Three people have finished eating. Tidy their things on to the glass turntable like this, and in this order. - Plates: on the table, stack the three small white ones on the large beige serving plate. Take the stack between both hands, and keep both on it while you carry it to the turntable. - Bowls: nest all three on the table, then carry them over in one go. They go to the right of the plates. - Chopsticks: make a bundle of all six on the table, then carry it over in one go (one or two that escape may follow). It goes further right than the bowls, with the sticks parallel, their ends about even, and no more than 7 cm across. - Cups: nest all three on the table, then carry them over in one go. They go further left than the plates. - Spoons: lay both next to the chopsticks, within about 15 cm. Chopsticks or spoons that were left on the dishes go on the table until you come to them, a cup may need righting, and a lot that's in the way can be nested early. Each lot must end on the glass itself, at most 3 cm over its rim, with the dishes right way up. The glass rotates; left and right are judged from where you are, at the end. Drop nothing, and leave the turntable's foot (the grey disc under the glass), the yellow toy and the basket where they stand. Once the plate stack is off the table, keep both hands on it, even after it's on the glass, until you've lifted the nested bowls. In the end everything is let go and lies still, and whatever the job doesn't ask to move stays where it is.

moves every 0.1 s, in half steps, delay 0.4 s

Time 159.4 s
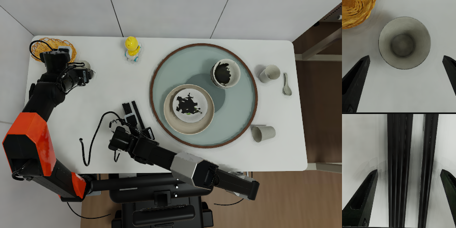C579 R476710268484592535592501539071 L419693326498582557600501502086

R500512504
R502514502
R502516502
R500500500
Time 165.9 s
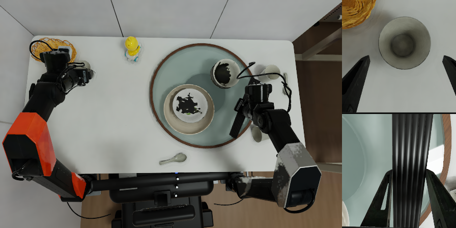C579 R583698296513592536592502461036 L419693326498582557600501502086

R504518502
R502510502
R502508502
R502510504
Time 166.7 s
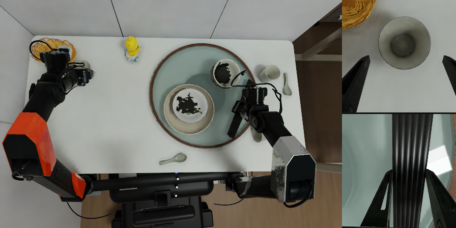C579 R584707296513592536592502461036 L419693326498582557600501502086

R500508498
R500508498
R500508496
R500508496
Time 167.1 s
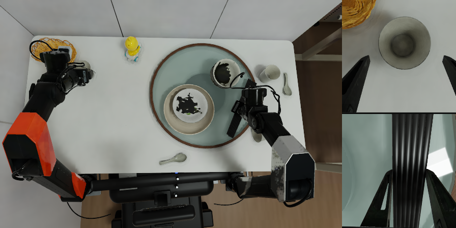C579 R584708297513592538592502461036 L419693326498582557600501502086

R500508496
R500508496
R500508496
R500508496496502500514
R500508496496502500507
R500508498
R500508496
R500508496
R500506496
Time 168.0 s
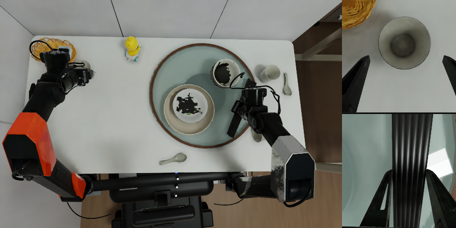C579 R584708297513591538592503461041 L419693326498582557600501502086

R500506496
R498484492498498500540
R499460486498498500540
R518448511504494498529
R534442544512490497510
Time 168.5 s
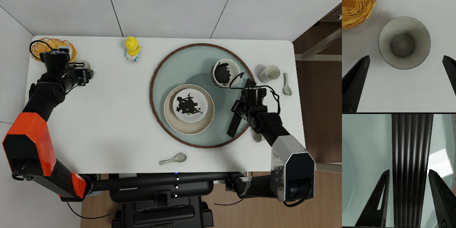C579 R584708298514591538592502461043 L419693326498582557600501502086

R538454548514494497500
R542466548512496499500
R548472554510492498500
R548474554510494496500
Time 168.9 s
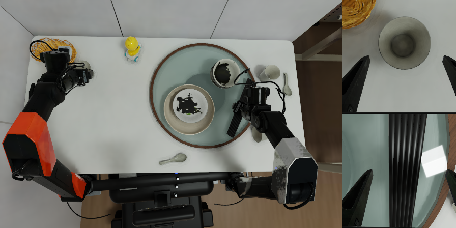C579 R586704297513592536594500465085 L419693326498582557600501502086

R548474552510494496500
R550474556512492497500
R550474552512494497500
R548476550510494496500
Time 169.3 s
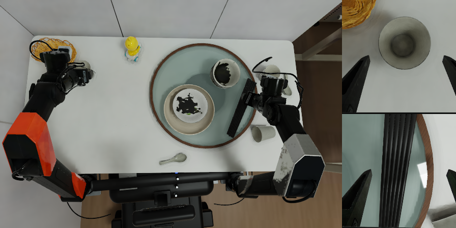C579 R594698306512590543596501471086 L419693326498582557600501502086

R546476550510494496500
R542478544510496496500
R535482534508496498500
R525486527506496498500
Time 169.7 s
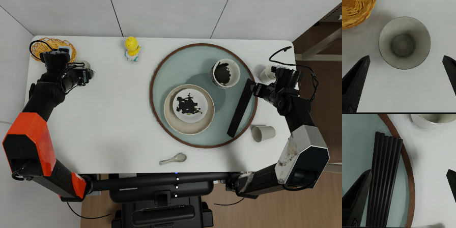C579 R602695316511587548597501477086 L419693326498582557600501502086

R521492525506498498500
R515494521504498498500
R515494517504498496500
R513490517506498496500
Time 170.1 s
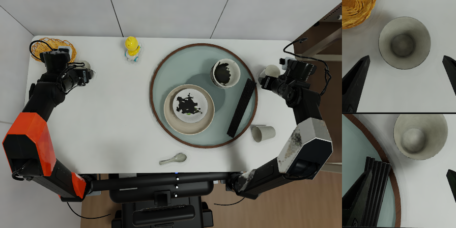C579 R609693323510585552598500481086 L419693326498582557600501502086

R511492517506498498500
R511492517506498498500
R513492517
R509490512
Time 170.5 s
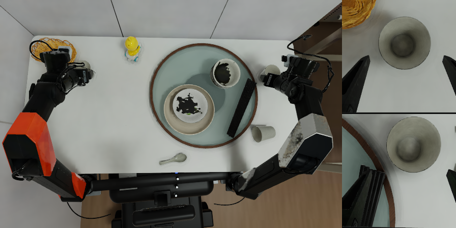C579 R612694326509585553598500483086 L419693326498582557600501502086

R506488506
R504488502
R504486502
R504486502
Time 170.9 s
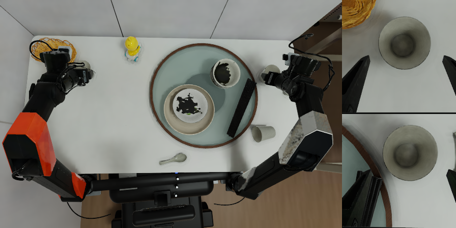C579 R613695329509584554599500484086 L419693326498582557600501502086

R502486504
R502490502
R502494502
hold
hold
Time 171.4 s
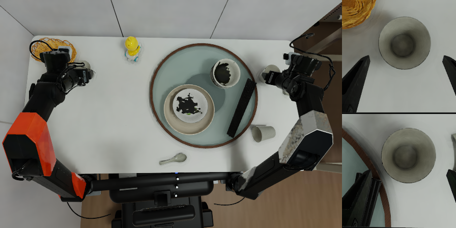C579 R614694329509584554599500484086 L419693326498582557600501502086

hold
hold
R502510508502498500500
R503518516
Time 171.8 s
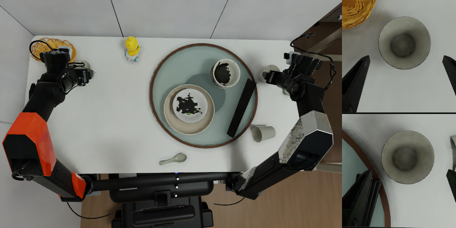C579 R614694330509583555599500484086 L419693326498582557600501502086

R503520518504498500500
R499522512
R500518506
R500516506
R500518508
R500520508
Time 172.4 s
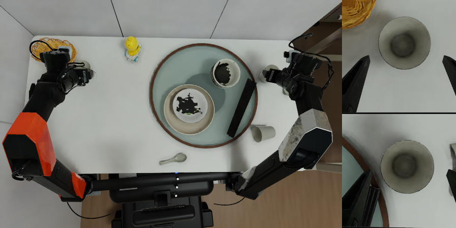C579 R615695332509581558599499485086 L419693326498582557600501502086

R500520508
R498514506
R498508502500500500460
R498504500500500500460
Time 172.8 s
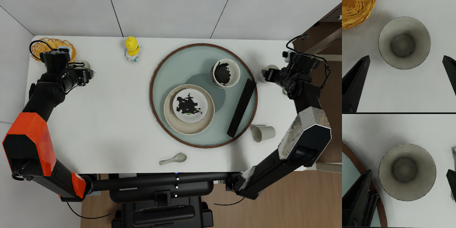C579 R615697334509581558599499485086 L419693326498582557600501502086

R498504498498500500460
R498504498498500502460
R498504500500500502460
R498504498498500500460
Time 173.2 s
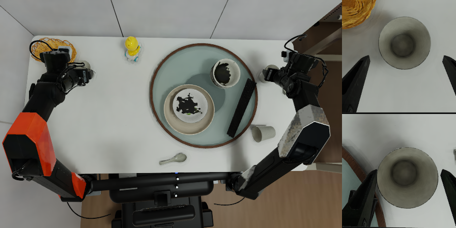C579 R615699335509581558599500485069 L419693326498582557600501502086

hold
hold
hold
hold
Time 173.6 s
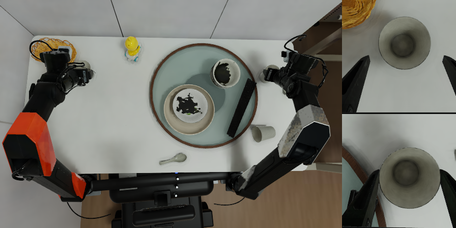C579 R615699335509581558599500485067 L419693326498582557600501502086

R500474500
R500446498
R488408499504496498490
R478382499508492498490
R449384488510488498490
R429398477510488498490
R421428470506490498490
R427448473506492498490
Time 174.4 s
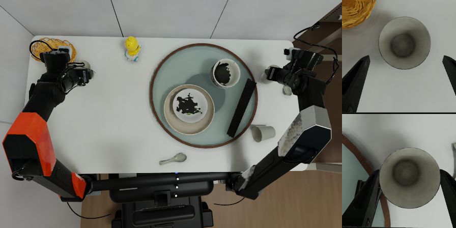C579 R614691333507584553599500486067 L419693326498582557600501502086

R433462473504492498490
R457474482504494500490
R455478482504494500490
R445482476502494500490
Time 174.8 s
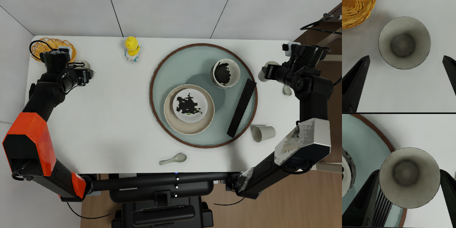C579 R601676328503583556600500493067 L419693326498582557600501502086

R427478469504492500490
R453480480504494498490
R453482480504494498490
R445486476504496500490
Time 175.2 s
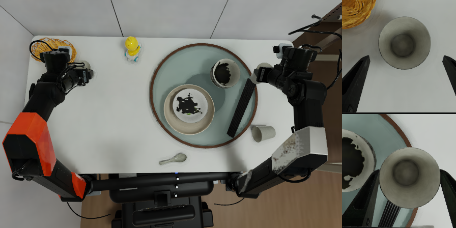C579 R589672324501583556600500498067 L419693326498582557600501502086

R427484469504490500490
R453486482506492500490
R453490482506494500490
R443492475504496500490
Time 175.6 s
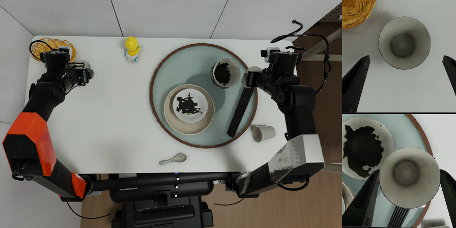C579 R581671319501583556600499500067 L419693326498582557600501502086

R425490469504490502490
R453490480504494502490
R455492482504494500490
R445494478504494500490
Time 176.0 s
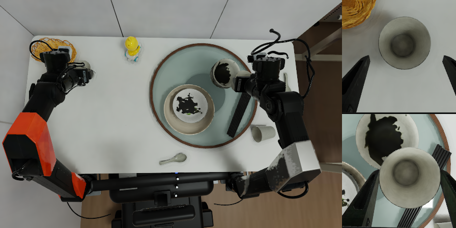C579 R570671315499583556600499504067 L419693326498582557600501502086

R427496469504490500490
R453492480504494500490
R453494480504494502490
R443498475504496502490
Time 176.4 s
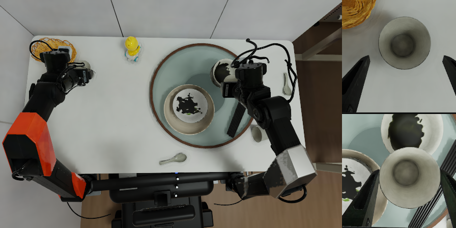C579 R559671310496583556600499507067 L419693326498582557600501502086

R427500469504490502490
R451498482504492500490
R453500484504494500490
R443502479502496502490
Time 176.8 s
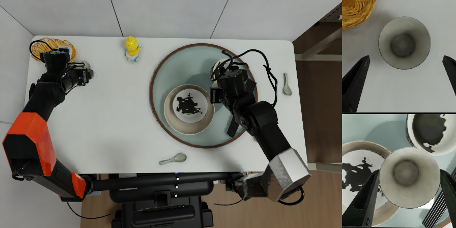C579 R547672305494583556599500511067 L419693326498582557600501502086

R427506471502490502490
R453500482502494500490
R453500480502494502490
R441498477504494502490
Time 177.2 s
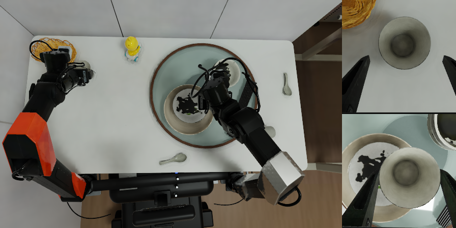C579 R537673300492582556599500515067 L419693326498582557600501502086

R427502471504490502490
R451500482504494502490
R453504482502496502490
R443504477502494502490
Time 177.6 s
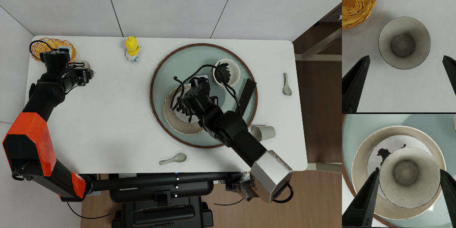C579 R528675296490583556598499518067 L419693326498582557600501502086

R427504471502490502490
R453500482504494502490
R453504482502494502490
R443508477502496502490
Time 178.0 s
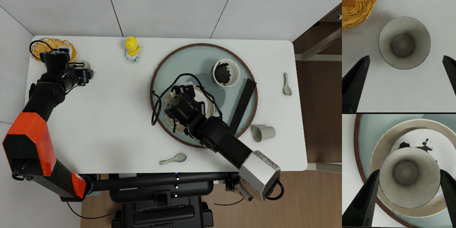C579 R516677291488583555597499523067 L419693326498582557600501502086

R427508471504492504490
R451504482502494502490
R455506482502494502490
R443510479502496502490
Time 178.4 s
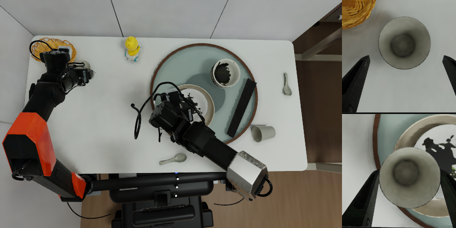C579 R508679287487583555597499526067 L419693326498582557600501502086

R429512471502492504490
R451506480502494504490
R457512482502496502490
R447518480504494502490
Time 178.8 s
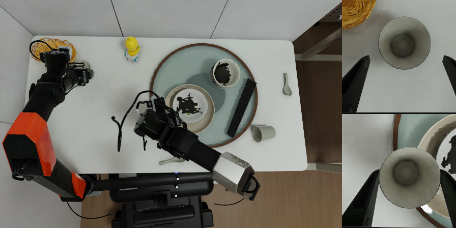C579 R497682283485583554596498529067 L419693326498582557600501502086

R439522477504492504490
R455518482502494504490
R474518493
R482520495
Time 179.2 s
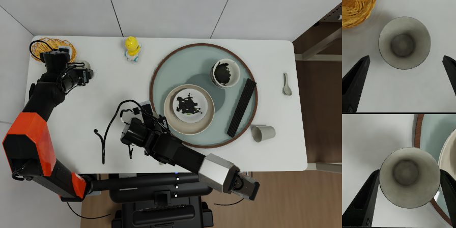C579 R488686279483583554594498533067 L419693326498582557600501502086

R488522495502498502490
R490520496
R490512498
R492508500
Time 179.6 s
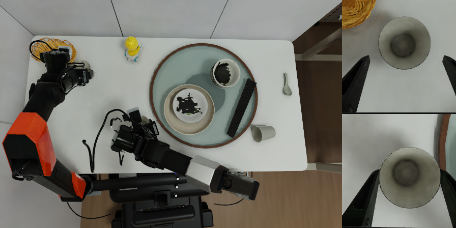C579 R480692275480582553593499536067 L419693326498582557600501502086

R494506500
R496508500
R496508500
R498510498
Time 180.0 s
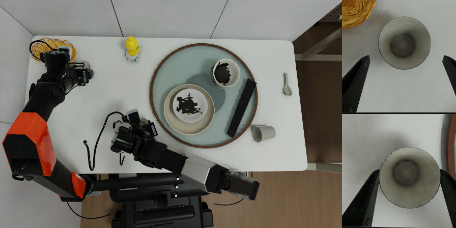C579 R478697275481582553593498536067 L419693326498582557600501502086

R498506498
hold
hold
hold
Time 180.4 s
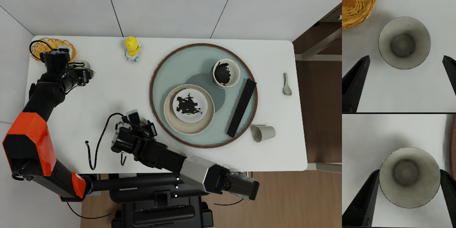C579 R478699275480582554593499536067 L419693326498582557600501502086

hold
R500502500500498500516
R500502500500498500516
R500502500498500500513
R498496502
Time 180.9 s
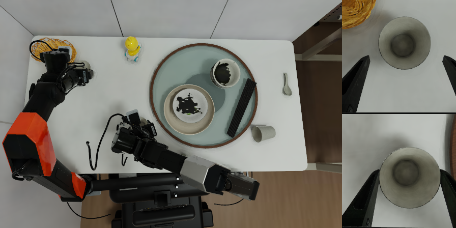C579 R478699275479581555593500536067 L419693326498582557600501502086

R498494502
R498494500
R500496500
R502488494 L502512508
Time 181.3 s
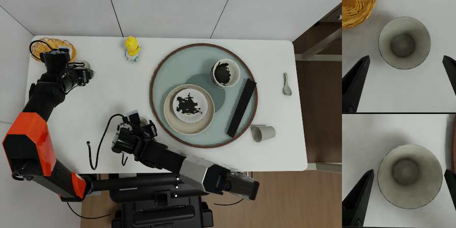C579 R478700275479582554593499537081 L419693326498582557600501502086

R505480488 L503522516
R502482490 L503522514
R502480490 L502520510
R505480488 L500516510
R505480488 L500516510
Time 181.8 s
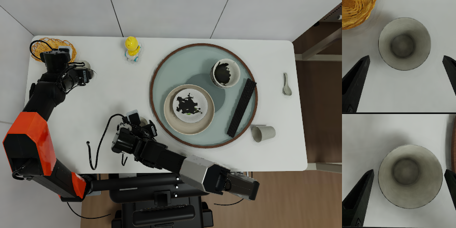C579 R478700275480582554593499537081 L419694327498582558600501502086

R502482490 L500514508
R502486492 L500512506
R502486492 L500512508
R502484490 L500514508
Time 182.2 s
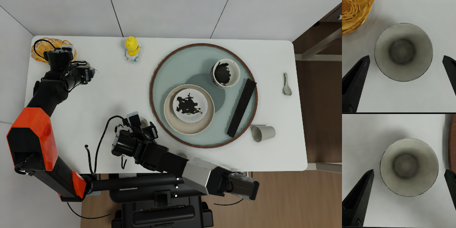C579 R479696272479582553593499537081 L419697329499582557600501502086

R504484492 L500516508
R502488494 L500510506498500500460
R500494498 L500504502498500500460
L500500502500498500460
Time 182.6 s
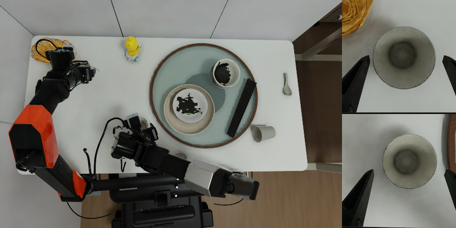C579 R479694271479582553593499537081 L419699331498582557600501502086

L500502500500498500460
L502500500500500498460
L502502498500500498460
L500500500
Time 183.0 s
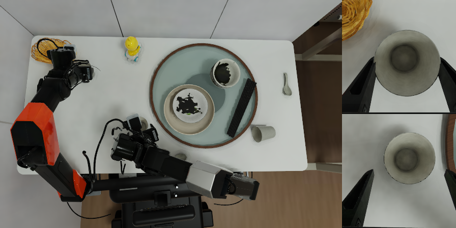C579 R479693270479582553593500537081 L419701332498582557600501502065

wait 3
R523490519500512500507 L500472498
R544482538500526500507 L500444498
R535482534502520500500 L500450502
R537488532502518502500 L515452485506500500490
R547498532500522502500 L528458457
